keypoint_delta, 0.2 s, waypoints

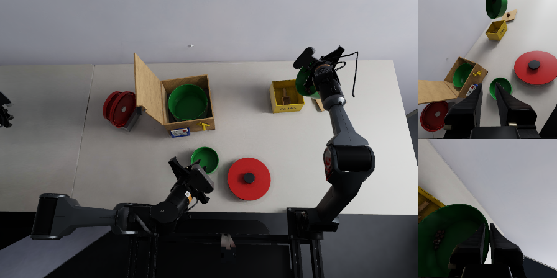R 366 815 545, 26 65 71, 55 -71 44, 8. L -68 770 159, 35 59 72, 57 48 -67, 22. Camera 1031, -5 95 30, 100 5 0

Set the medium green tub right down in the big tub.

R482501510516503489504514486 L500500500503502497497498503
